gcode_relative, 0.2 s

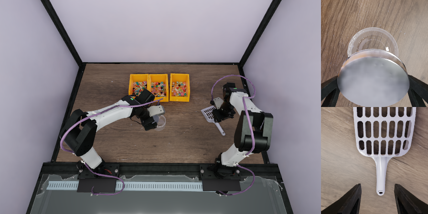R 271 -333 72, 0 1 -100, 40 -92 -1, 43. L 256 41 88, 12 -36 -92, -94 -35 1, 85. Camera -166 -5 953, 50 0 -86, 0 -100 0

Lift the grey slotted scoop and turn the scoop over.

T1 G91 G1 X-1.7 Y-5.0 Z-25.7 A-0.2 B0.0 C-0.2 S43.9
T2 G91 G1 X2.3 Y-13.3 Z-3.6 A0.2 B-0.1 C-0.1 S73.8
